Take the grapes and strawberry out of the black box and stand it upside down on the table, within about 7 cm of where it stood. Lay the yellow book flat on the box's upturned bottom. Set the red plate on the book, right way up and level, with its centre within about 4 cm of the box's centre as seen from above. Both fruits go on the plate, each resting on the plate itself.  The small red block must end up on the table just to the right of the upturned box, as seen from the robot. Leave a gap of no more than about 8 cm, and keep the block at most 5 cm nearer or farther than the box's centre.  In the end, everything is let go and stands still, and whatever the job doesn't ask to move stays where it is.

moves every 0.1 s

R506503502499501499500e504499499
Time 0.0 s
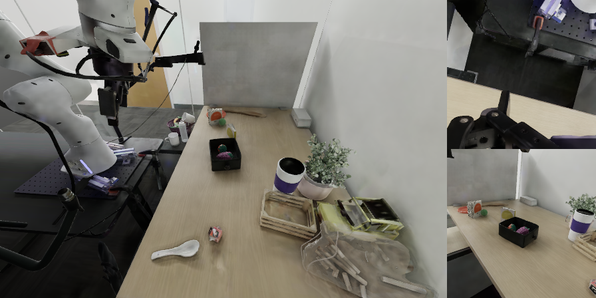C539 R429555347466594506483488598088e343470385

R523510507498503498500e514498498
R548521515496506495500e531497496
R575534529494510493500e550496496
R597547542493514491500e569498498
R611558555493517490500e584502502
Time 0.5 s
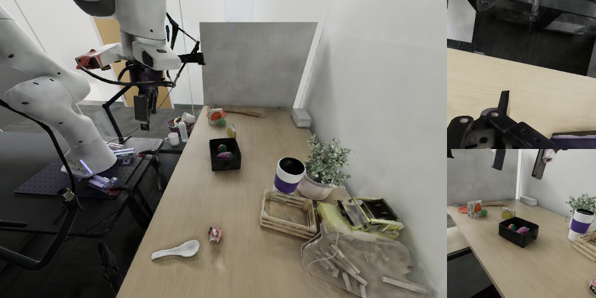C539 R450565356477597503491495600088e353470384

R583544541495513494500e568503504
R584549547496515494500e573508509
R587554555496517491500e575514515
R593562568497520488500e578520521
R588568574498520489500e577525526
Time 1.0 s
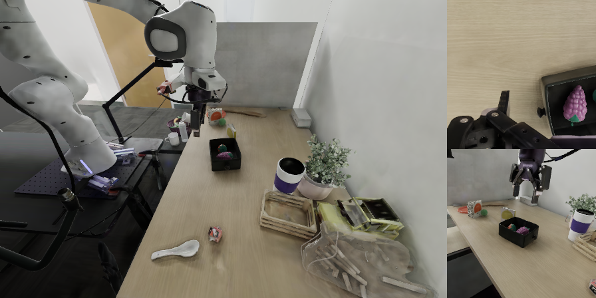C539 R482586378491600501511500599088e377473388

R575566571498519490500e571528530
R559555556499516492500e558526528
R542538536499513494500e540521521
R526518516500508497500e523513512
R516504503500505498500
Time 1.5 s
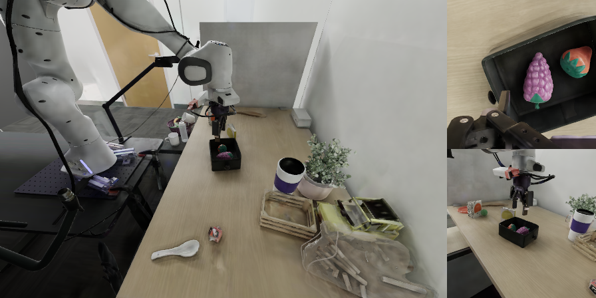C539 R498605396499600499525501597088e395480396

R510496498501504499500
R507494499501503499500
R504496501
R503497502
R502498502
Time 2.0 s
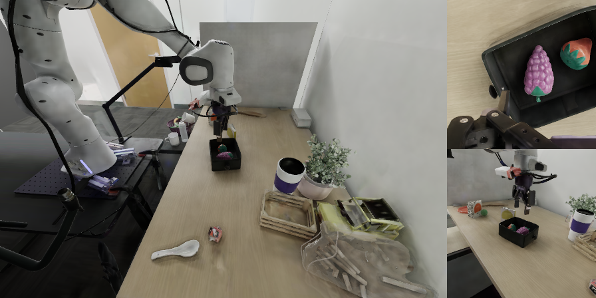C539 R500604395500600500527500596088e395480396

R501499502
hold
hold
hold
hold
hold
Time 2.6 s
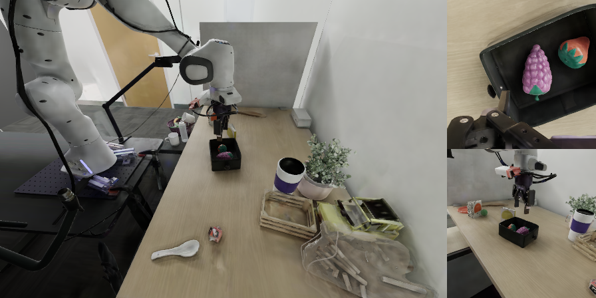C539 R501604396500600500528500596088e395480396

hold
hold
hold
R502509498500500500491
R505519496500501500491
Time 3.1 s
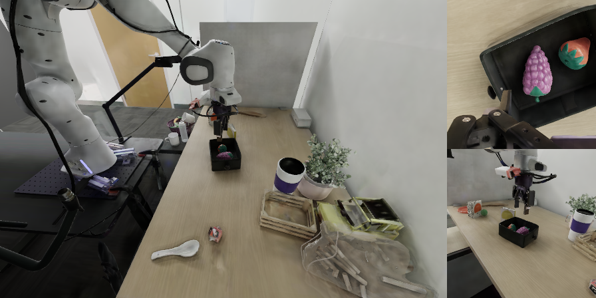C539 R500604396500600500528500596085e396481396

R508535493500502500482
R512547491500502499489
R513553491500501499490
R511554492
R510545495
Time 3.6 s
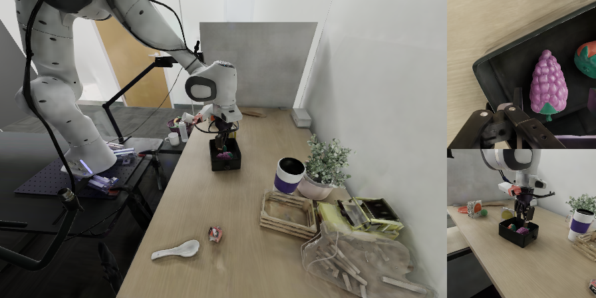C539 R501621394497600500532501595066e405487398

R508536498500498498500
R507526500501498497500
R506519501501498497500
R506511501502498497500
R505505500502498498500
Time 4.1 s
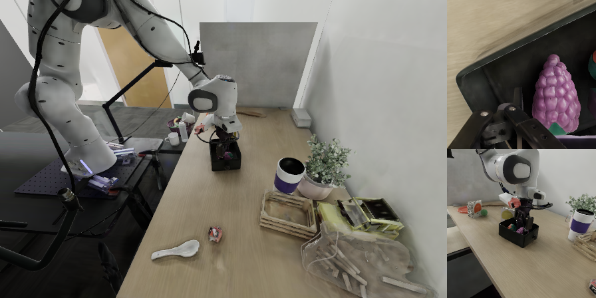C539 R502630393498600499532502595066e410492400

R505501500502498498500
R504500500501498498500
R503500500501497498460
R502500500501497498460
R502500500501498498460
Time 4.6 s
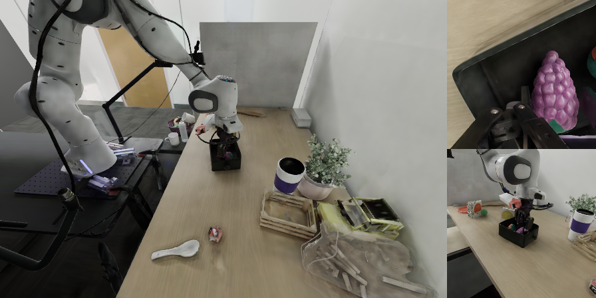C539 R503630394499600499531501595049e411492399

R501500499501499499460
R499500499501499499460
R498501500500500499460
R498501500500500500460
R497501501
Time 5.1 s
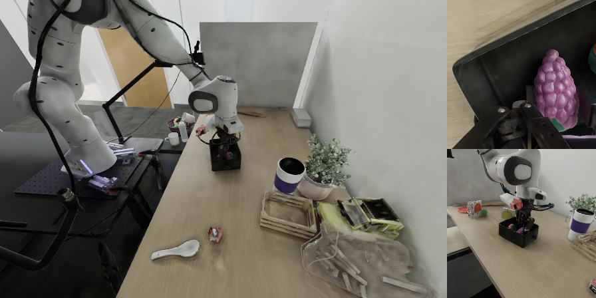C539 R504630393500600500530500595044e411492398

R497501501
R497500501
R497500501
R497500501
R497500501
R497500501
R497500501
R497500501
R497500500
R497500500
R498500500
R498500500
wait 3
R500488500
R500475500
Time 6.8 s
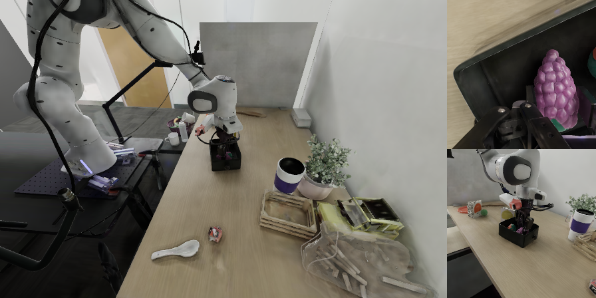C539 R503630393499600500530500595044e410492398

R501450500
R502426498
R516418494499493499490
R529420491499486499490
R554447486499474499490
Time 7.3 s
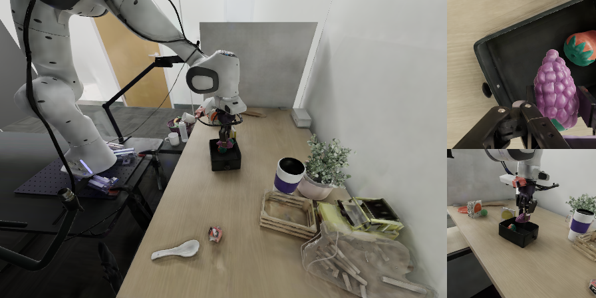C539 R505609395499600502522499597044e403486396

R574475481498463499490
R590499477498456499490
R601515476497453500490
R597530479498457500490
R591539481498462500490
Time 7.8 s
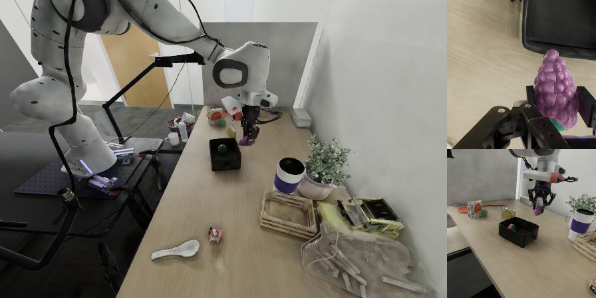C539 R530607389499600502471498596044e416498394

R569550485498474500490
R551556488498484500490
R535551491498491499490
R526543493498495499490
R523528493499497498490
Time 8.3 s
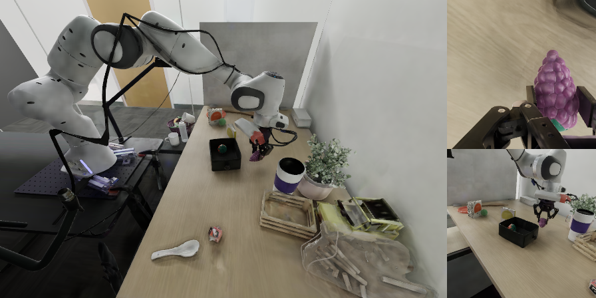C539 R540627388497600501456498590044e429518392

R521518493499498497490
R520512492499498496490
R518510492499498496490
R517506492499498497490
R516502493499498497490
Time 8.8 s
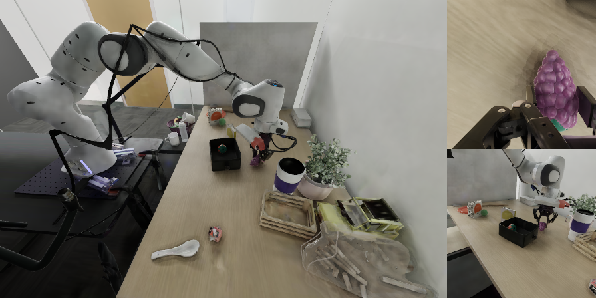C539 R541632388497600501455498589044e431523392

R515500493499499497490
R514498493499499497490
R513498493499499497490
R513499492499499497490
R512498492499499497520
R511498492499499497520
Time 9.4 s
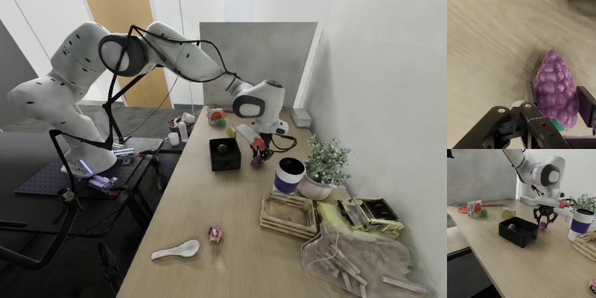C539 R542632388497600501455498589044e431523392

R511499493499499497520
R510499493499499497513
R510499493499499497505
R509499493499499497500
R509499493
